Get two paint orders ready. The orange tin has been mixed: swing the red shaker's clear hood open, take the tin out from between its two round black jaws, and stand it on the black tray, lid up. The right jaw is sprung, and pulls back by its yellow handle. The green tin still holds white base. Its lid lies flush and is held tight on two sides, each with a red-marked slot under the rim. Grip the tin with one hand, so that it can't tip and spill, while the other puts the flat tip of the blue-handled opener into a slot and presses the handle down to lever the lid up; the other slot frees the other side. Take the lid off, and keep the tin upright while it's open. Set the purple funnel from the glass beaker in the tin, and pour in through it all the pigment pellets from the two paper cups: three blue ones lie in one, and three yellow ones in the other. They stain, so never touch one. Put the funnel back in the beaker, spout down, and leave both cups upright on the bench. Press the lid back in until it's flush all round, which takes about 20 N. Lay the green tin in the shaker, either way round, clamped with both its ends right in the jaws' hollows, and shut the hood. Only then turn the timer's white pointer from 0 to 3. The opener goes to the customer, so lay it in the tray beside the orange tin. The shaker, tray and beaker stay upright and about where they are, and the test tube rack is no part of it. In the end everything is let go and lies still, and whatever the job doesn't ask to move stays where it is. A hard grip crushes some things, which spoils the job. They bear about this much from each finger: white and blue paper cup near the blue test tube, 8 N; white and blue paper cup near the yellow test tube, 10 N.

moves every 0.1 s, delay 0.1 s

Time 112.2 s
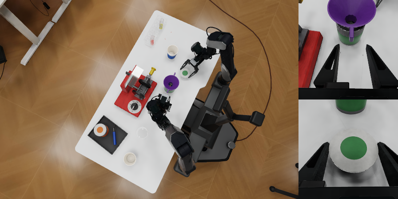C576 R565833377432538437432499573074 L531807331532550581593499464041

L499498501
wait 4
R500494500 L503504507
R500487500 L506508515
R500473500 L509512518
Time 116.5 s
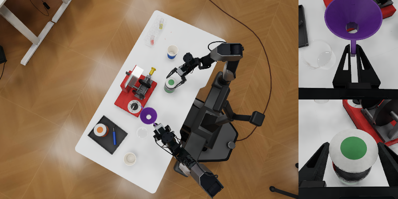C576 R537807351427538443437497578073 L510794279441552562572499569008

L482503447501474502493
L490516469501485501493
L497525488501495501493
L500526497
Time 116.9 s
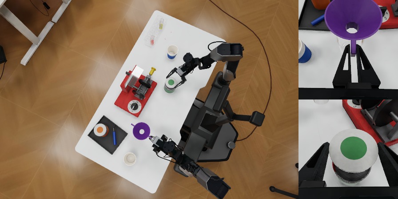C576 R537807351427538443438497578073 L505797266427549548555500584008

L500523498
L499517499
L499515499
L498512499
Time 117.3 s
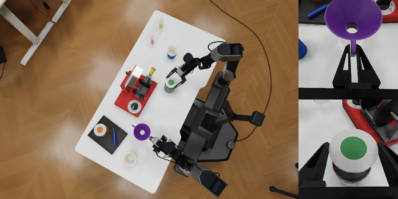C576 R537807351427538443438497578073 L506806265428550548555500584008

L498508500
L498504500500500500533
L499502500500500500533
L500501499500500499524
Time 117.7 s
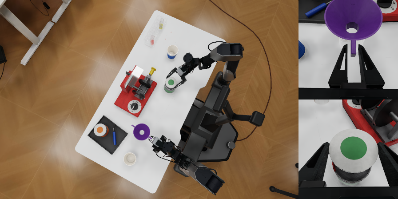C576 R537807351427538443438497578073 L505808266427549548555500584025

L500501499500500499506
hold
hold
hold
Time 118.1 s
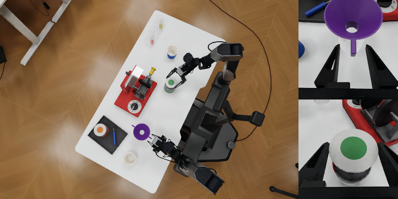C576 R537807351427538443438497578073 L505808266428550548555499584039

hold
hold
R501504501 L506496496
R502507502 L511492492
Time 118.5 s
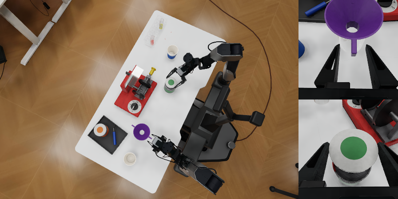C576 R537807351427538443438497578073 L505809265428551547555499584039

R502510503 L522484494501501502500
R502511504 L531481498501503503500
R502511503 L540484522501509505514
R501512502 L545489543501514507514
